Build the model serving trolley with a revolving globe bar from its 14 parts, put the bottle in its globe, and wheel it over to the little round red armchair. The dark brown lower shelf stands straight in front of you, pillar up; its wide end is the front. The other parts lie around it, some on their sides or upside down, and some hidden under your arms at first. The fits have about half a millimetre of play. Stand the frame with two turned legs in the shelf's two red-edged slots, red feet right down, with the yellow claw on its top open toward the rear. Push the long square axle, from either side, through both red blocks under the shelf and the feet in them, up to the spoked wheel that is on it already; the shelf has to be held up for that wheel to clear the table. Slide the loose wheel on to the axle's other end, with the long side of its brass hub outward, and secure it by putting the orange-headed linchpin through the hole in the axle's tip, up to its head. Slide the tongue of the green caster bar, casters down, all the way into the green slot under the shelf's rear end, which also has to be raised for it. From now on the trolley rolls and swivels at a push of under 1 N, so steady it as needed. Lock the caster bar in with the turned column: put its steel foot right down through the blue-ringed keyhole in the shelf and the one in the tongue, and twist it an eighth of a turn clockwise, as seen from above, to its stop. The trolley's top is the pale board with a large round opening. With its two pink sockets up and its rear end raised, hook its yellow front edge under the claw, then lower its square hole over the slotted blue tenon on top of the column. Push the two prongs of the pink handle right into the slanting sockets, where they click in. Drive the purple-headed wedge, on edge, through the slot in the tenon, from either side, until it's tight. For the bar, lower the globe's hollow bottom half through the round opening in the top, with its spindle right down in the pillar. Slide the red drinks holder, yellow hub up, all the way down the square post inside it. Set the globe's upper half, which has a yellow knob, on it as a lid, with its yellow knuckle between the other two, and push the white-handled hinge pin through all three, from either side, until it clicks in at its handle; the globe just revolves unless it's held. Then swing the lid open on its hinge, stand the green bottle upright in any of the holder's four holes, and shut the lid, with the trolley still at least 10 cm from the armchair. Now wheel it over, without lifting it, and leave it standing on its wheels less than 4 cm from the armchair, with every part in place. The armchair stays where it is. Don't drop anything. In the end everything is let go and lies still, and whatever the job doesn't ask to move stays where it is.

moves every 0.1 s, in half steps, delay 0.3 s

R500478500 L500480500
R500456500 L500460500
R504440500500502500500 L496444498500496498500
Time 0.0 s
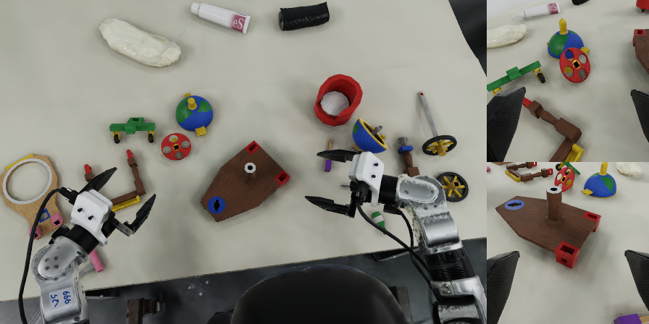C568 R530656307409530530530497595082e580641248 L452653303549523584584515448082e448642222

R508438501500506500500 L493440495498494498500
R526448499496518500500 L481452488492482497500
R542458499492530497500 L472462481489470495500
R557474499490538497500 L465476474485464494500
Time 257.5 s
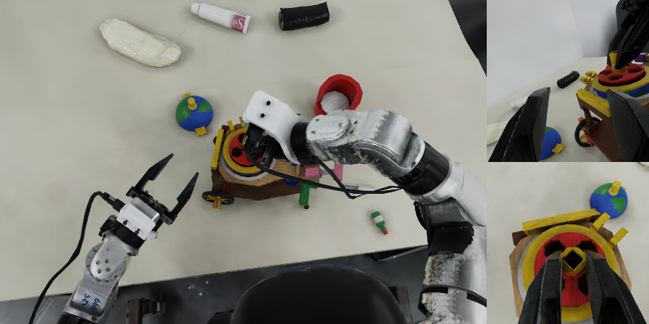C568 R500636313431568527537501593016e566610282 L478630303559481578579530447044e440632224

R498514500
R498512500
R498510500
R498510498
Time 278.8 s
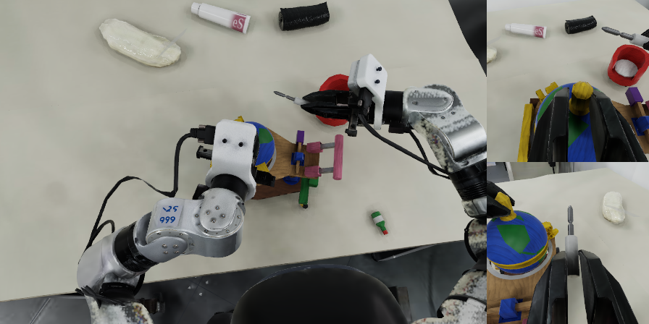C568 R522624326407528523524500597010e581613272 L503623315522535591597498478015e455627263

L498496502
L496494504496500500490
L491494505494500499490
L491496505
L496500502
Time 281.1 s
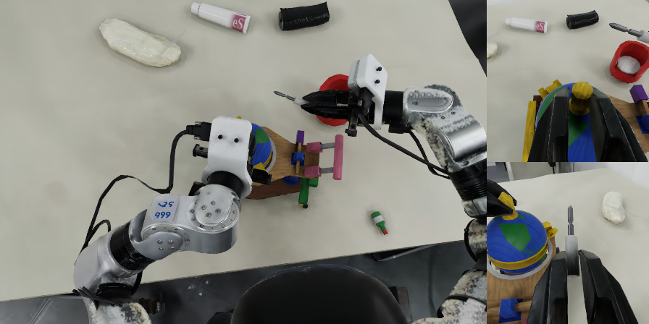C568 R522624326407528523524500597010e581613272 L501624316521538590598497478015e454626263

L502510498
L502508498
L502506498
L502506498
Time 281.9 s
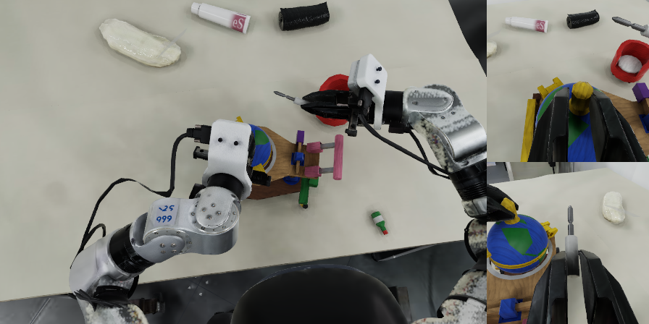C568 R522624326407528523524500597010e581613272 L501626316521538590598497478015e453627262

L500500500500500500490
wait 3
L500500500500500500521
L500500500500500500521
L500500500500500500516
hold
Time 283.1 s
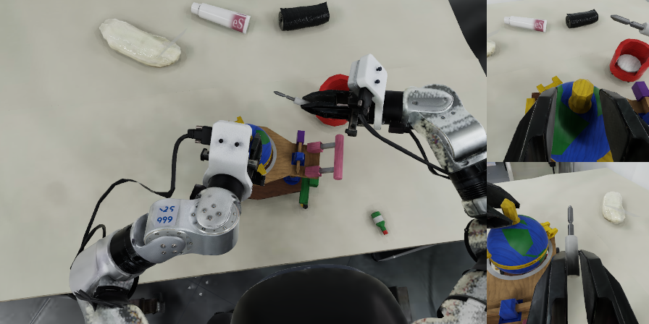C568 R522624326407528523524500597010e581613272 L502626315522538590597497478033e453627262

L502496500507530495505
L500492502511538493505
L506488501511540491500
L504488502513540491500
L504488502513540491500
L500488504513540493500
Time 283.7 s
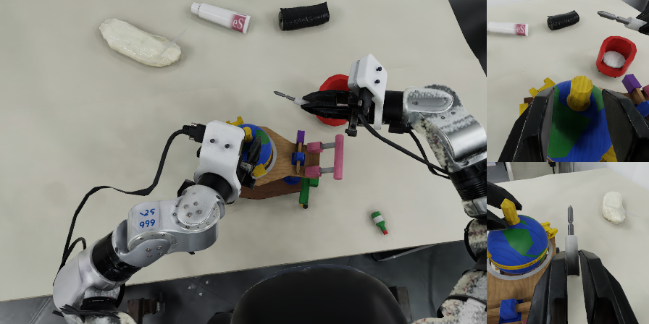C568 R522624326407528523524500597010e581613272 L502627315539535585592495461038e449626257

L500488504513540491500
L498490504511538491500
L500490504511538491500
L500492502513540493500
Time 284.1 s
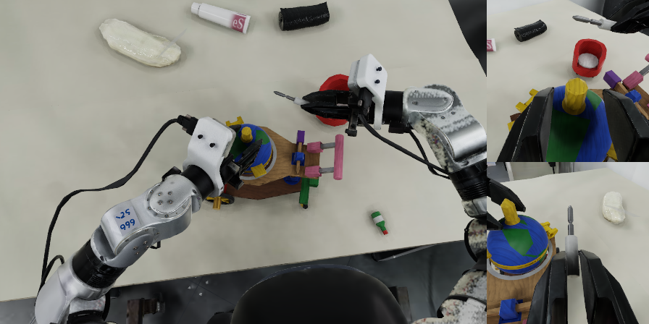C568 R522624326407528523524500597010e581613272 L503626315561528574578493438038e445626253

L500496500513540493500
L498496500513540493500
L500496500511542493500
L500496500511542493500
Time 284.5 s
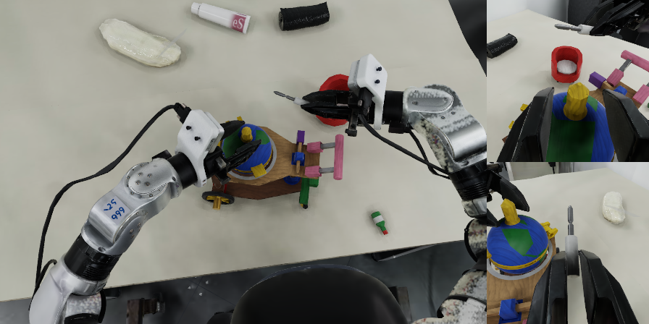C568 R522624326407528523524500597010e581613272 L504625315579520558560493420038e444625252

L500498500511540493500
L498500498511540493500
L498500498511540493500
L496500500506526497492
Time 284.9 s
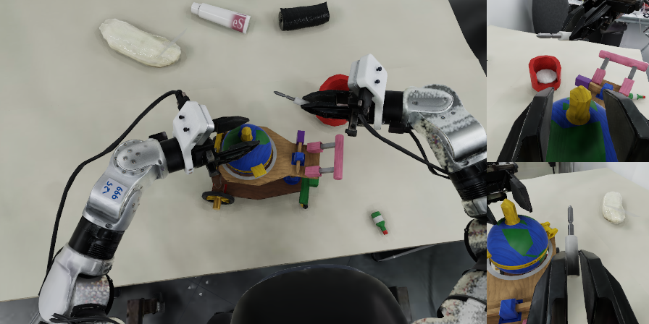C568 R522624326407528523524500597010e581613272 L504625315592513536537496407038e447625256

L494502499504510498492
L496498498502502500494
L500494498
L502494498
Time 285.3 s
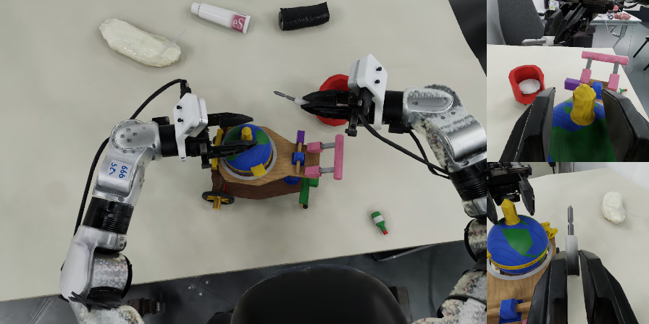C568 R522624326407528523524500597010e581613272 L504625315598508518518500402034e452625261

L502494498
L502494498502502498493
L500494498502502498493
L500494500500502498495
hold
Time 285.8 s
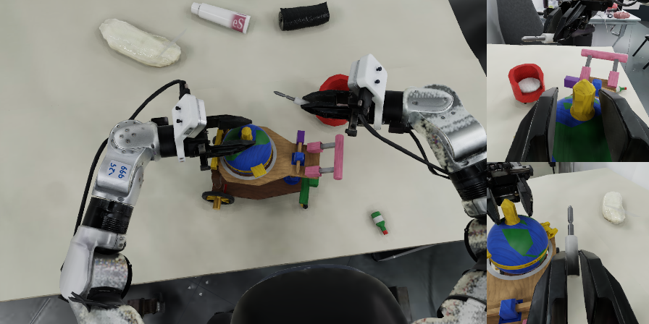C568 R522624326407528523524500597010e581613272 L504626314598508518518500402032e452625261

hold
hold
L502502500500500500475
L500502500500500500475
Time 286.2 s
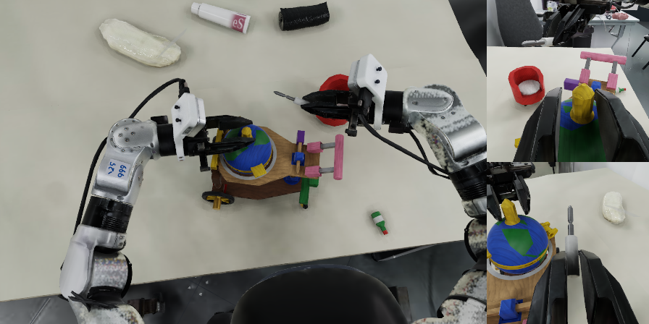C568 R522624326407528523524500597010e581613272 L504625314598508517517501401026e452624262

L500500500500500500486
L500500500500500500486
L500500500500500500486
hold
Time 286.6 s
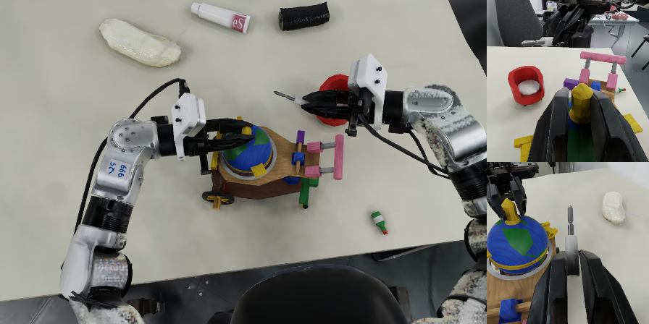C568 R522624326407528523524500597010e581613272 L504625314598508517517500401015e451625261

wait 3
L502500496504492504490
L505500493507482507490
L505498493507472505490
L502496496504468502490
L500496500500462500490
L500496502500458500490
L498496504500456500490
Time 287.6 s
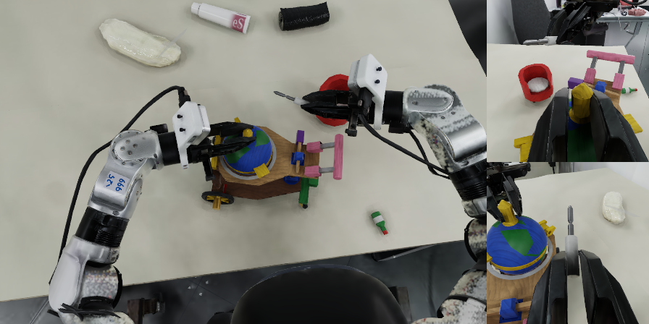C568 R522624326407528523524500597010e581613272 L505625314595509529529504404015e448626257

L498496504500456500490
L496496504500456500490
L496496502502454500490
L494496501502452500490
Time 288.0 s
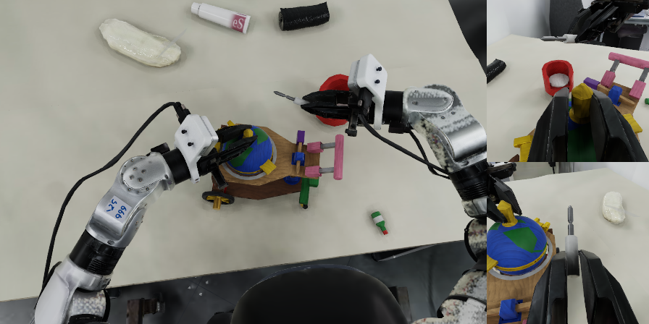C568 R522624326407528523524500597010e581613272 L504625314585509552552504415015e445628251

L494496501502452500490
L492496501502452500490
L492496501502452500490
L492500501500454502490
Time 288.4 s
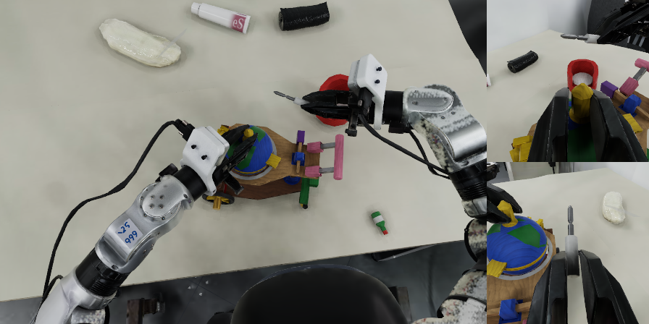C568 R522624326407528523524500597010e581613272 L504625315566510574574504433015e445630248

L492502499500454502490e544534521
L492502499500454502490e552534524
L490502499502452504490
L486502500501454506490
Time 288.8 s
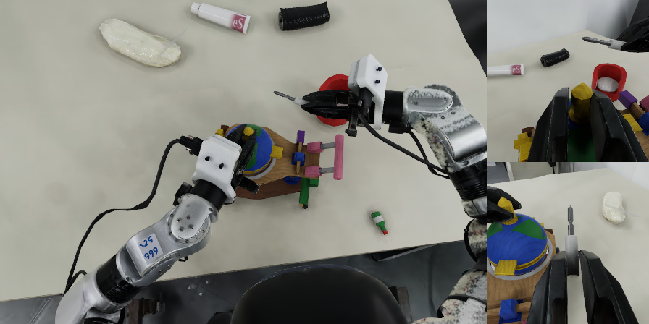C568 R522624326407528523524500597010e581613272 L503624316543509590590503457015e449634250

L488502499502456504490
L490504499502460504490
L490504501502464504490
L490506501502470504490
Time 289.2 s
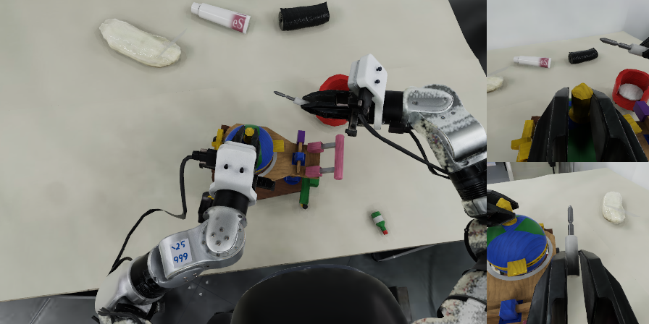C568 R522624326407528523524500597010e581613272 L503624316520510597598502479015e458639254

L492504499502476504490
L494502499502486504490
L496500500502494502490e517510496
Le513510493
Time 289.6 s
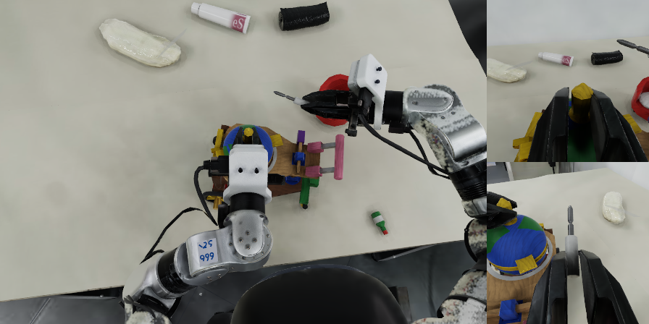C568 R522624326407528523524500597010e581613272 L502624316498510599600503502015e467642257

L494498499
L498498498
hold
hold
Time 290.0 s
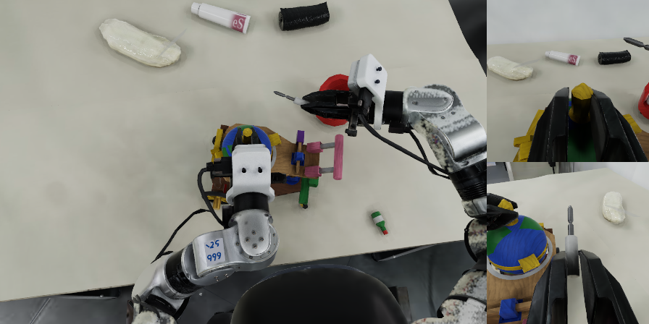C568 R522624326407528523524500597010e581613272 L502625316494510599600504506015e469643257

hold
hold
hold
hold
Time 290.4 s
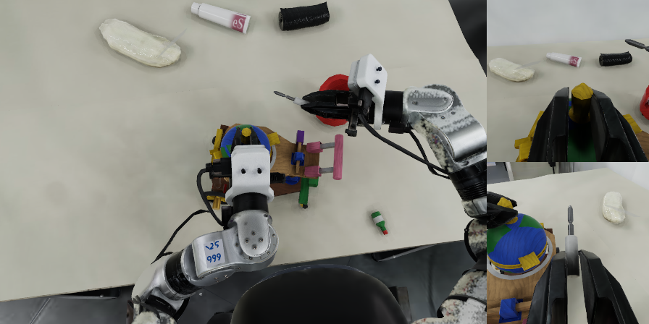C568 R522624326407528523524500597010e581613272 L501624316493509599600504506015e469643257

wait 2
L500502500
L500504500500500496490
L500504498
hold
L500502500500500500522
L500502500500500500522
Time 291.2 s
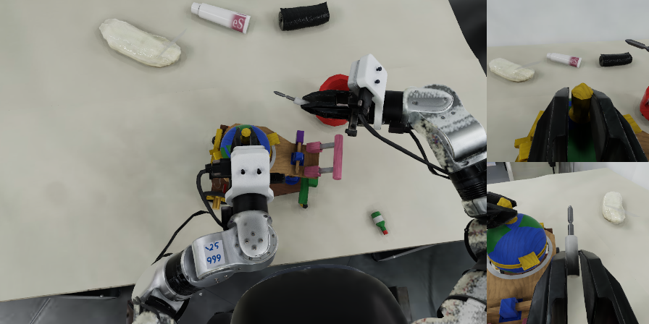C568 R522624326407528523524500597010e581613272 L501625316493509599600504507015e469643257

L500500500500500500517
hold
hold
hold
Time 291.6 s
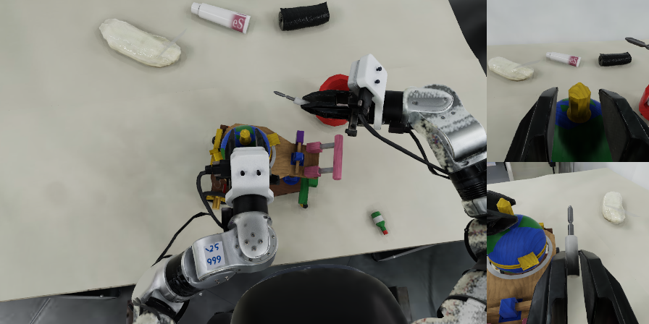C568 R522624326407528523524500597010e581613272 L501625316493509599600503507033e469644256

hold
L503492478
L503486456
L503486460500518502500e504516480
L499492474500534504500e473508477
L491496487499542506500
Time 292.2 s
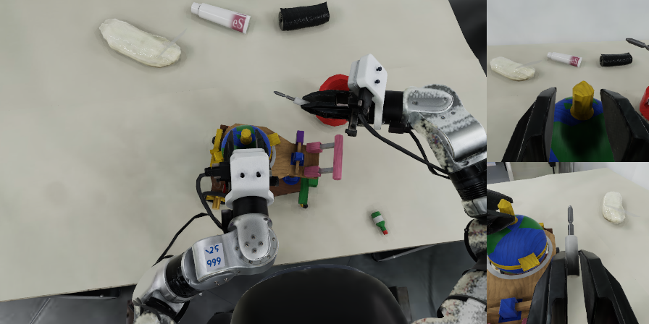C568 R522624326407528523524500597010e581613272 L501624314493508599600502507034e469644256

L493496491499546506500
L493498493496546504500
L491496495496546502500
L482498496494546499506
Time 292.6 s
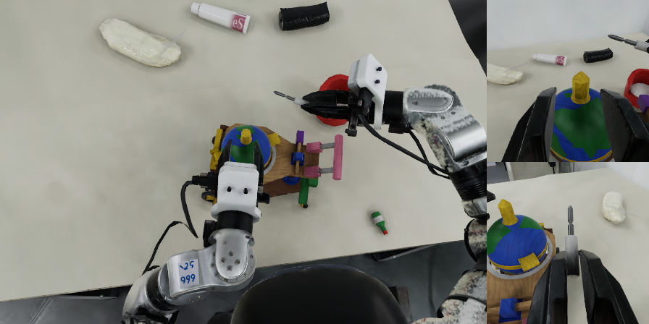C568 R522624326407528523524500597010e581613272 L500623309511509599599505488034e464644252

L476500501492544499506
L465504504490542499508
L457504507490540499506
L449510508490538501507
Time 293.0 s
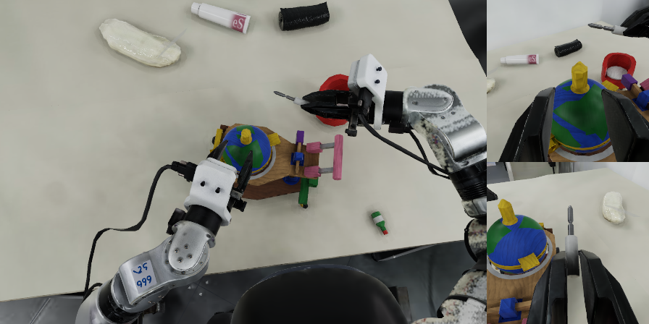C568 R522624326407528523524500597010e581613272 L499624308540514591591507459038e450639246

L445512508490538501505
L445518506490538503500
L449520504490536503500
L464516502494524501500
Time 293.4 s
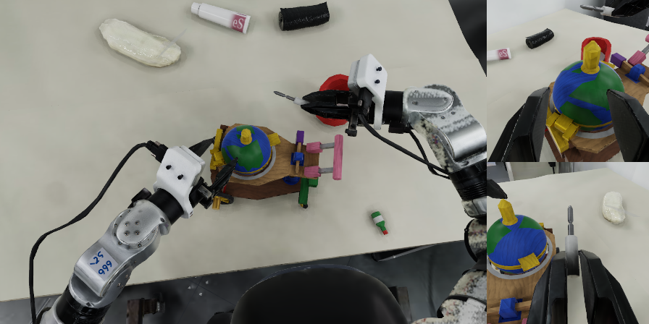C568 R522624326407528523524500597010e581613272 L493627308562522575577503436045e442632239

L470516501494524503500
L474514497496524504500
L474514501495524505500
L480514498495526505500
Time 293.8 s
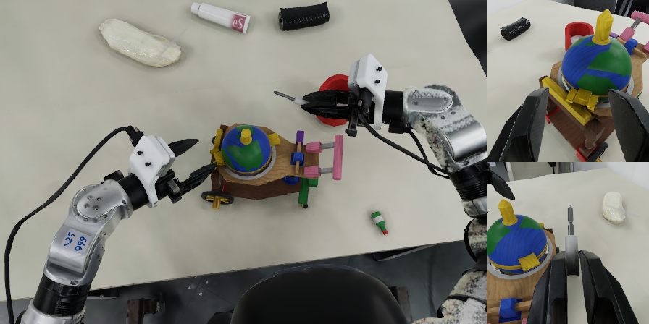C568 R522624326407528523524500597010e581613272 L486631308576526559561500421046e440628239

L482514500495530507500
L484512498495524505500
L492512501497524506500
L500512500497526506500
